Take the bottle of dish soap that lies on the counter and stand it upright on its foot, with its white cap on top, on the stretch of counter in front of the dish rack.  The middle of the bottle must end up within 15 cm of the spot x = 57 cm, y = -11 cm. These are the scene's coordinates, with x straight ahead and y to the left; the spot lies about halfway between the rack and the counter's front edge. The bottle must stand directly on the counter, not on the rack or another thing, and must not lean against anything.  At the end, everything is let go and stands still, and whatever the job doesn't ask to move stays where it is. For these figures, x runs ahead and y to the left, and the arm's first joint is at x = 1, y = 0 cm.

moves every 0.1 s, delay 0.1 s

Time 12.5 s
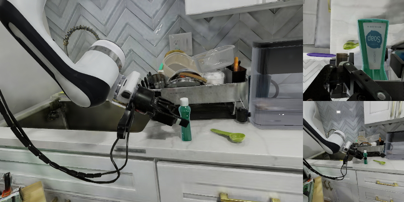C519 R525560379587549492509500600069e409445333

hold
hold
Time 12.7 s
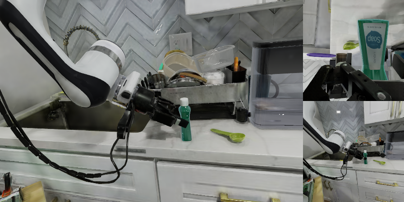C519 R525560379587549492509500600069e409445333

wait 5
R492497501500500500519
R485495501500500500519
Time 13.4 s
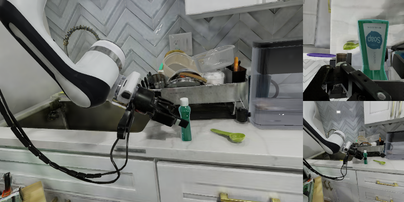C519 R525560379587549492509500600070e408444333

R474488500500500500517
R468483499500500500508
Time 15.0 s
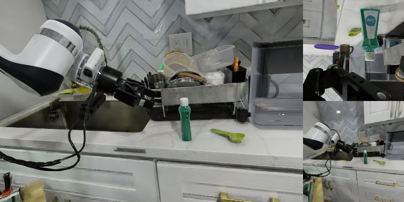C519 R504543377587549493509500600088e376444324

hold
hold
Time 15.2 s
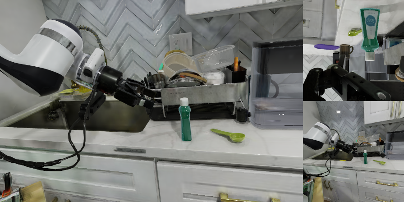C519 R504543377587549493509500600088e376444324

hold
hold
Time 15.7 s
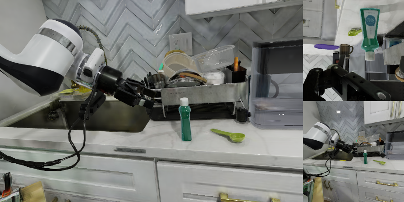C519 R504543377587549493509500600088e376444324

done
